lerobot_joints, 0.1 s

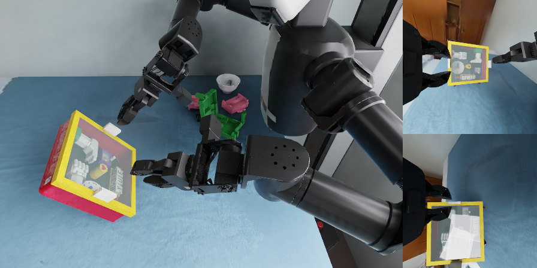R joints -112 -13 111 -97 33 -1 63, 569 81 206, 70 12 -71, -17 99 0, 22. L joints 56 66 55 -141 2 20 -31, 462 321 225, 80 -32 -51, -56 -10 -82, 40. Camera 315 703 724, -1 -73 -68, -100 1 0
{"right_j1.pos": -111.9, "right_j2.pos": -13.4, "right_j3.pos": 110.5, "right_j4.pos": -97.4, "right_j5.pos": 33.3, "right_j6.pos": -1.0, "right_j7.pos": 63.4, "right_grip.pos": 24, "left_j1.pos": 55.6, "left_j2.pos": 66.3, "left_j3.pos": 54.9, "left_j4.pos": -141.4, "left_j5.pos": 1.6, "left_j6.pos": 20.4, "left_j7.pos": -31.2, "left_grip.pos": 43}

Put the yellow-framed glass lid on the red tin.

{"done": true}
